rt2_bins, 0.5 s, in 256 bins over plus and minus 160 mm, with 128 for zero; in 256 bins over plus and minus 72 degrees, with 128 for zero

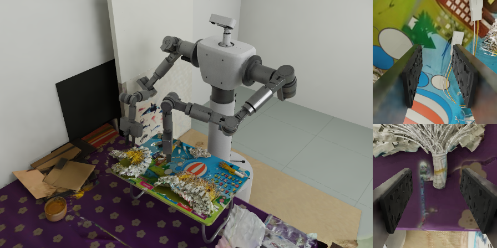R 434 -416 88, 23 2 -97, 9 -100 0, 45. L 561 83 334, 0 1 -100, -74 -67 -1, 27. Camera 1498 1049 1466, -61 -55 -56, -67 74 0

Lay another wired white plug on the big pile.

0 128 128 128 128 128 128 137 123 111 123 127 128 126 181
